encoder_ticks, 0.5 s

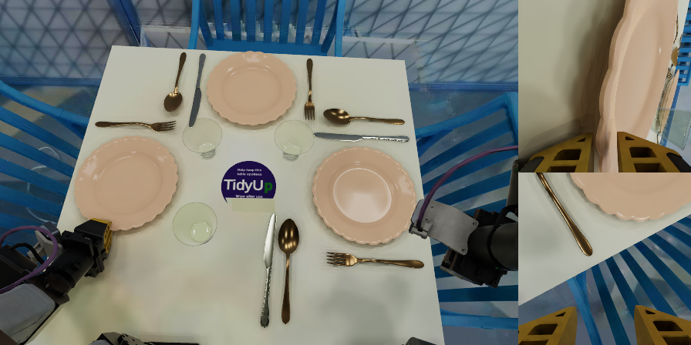R joints -17 65 57 -72 0 -79, 191 -289 161, 16 -6 -98, 87 -46 17, 34. L joints 54 91 17 14 51 -37, 244 347 23, 81 -20 -55, 53 -12 84, 11. Camera 93 25 698, 38 1 -92, 2 -100 0
1856,2786,2692,1229,2051,1145,34,2666,3085,2243,2204,2627,1626,11

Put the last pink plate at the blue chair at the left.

1856,2786,2692,1229,2051,1145,34,2666,3085,2243,2203,2627,1627,21
